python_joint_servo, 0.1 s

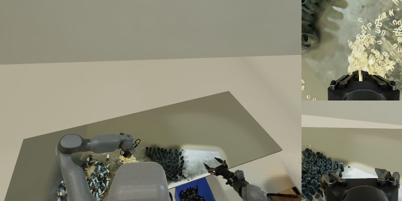R joints 41 -55 -64 123 56 -32 -52, 290 -458 238, 75 31 -58, 37 -93 -1, 89. L joints 137 63 -81 -100 -19 21 55, 421 101 22, 0 0 -100, -74 68 0, 9. Camera -46 -69 1236, 67 -2 -75, -4 -100 -1
right.servo_j([0.714, -0.958, -1.126, 2.143, 0.979, -0.565, -0.911])
right.gripper.move(0.089)
left.servo_j([2.389, 1.106, -1.411, -1.749, -0.325, 0.358, 0.955])
left.gripper.move(0.009)

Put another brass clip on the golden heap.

left.servo_j([2.392, 1.106, -1.410, -1.748, -0.321, 0.356, 0.952])
left.gripper.move(0.004)
